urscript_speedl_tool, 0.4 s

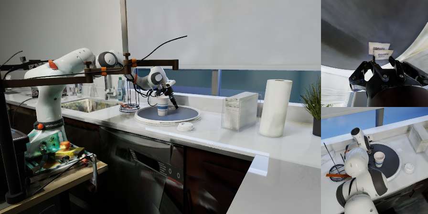R 117 360 1557, 47 88 1, -3 0 100, 52. Camera 395, 0 23 97, 100 2 0

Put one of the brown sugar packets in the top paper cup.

speedl(in_tool([-0.069, -0.027, -0.158, -0.03, 0.10, -0.08]), a=5)
rq_move(221)
